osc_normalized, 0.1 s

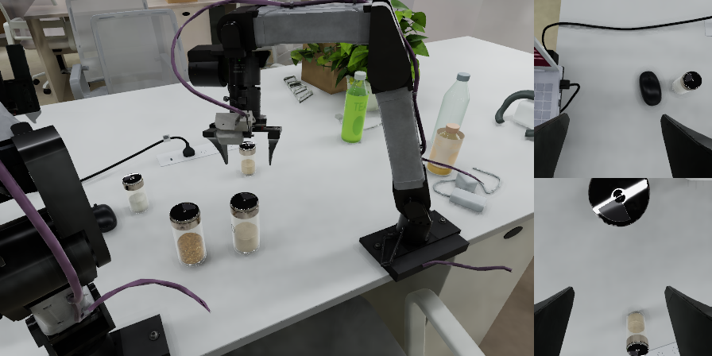R 206 -32 169, -31 16 -94, 50 87 -2, 86. L 273 356 312, 83 1 -56, 2 -100 0, 87. Camera -368 195 560, 74 -35 -58, -43 -90 -1

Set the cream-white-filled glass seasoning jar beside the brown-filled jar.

[-0.002, 0.001, -0.001, 0.000, 0.000, 0.000, -1.00, 0.000, 0.000, 0.000, 0.000, 0.000, 0.000, -1.00]
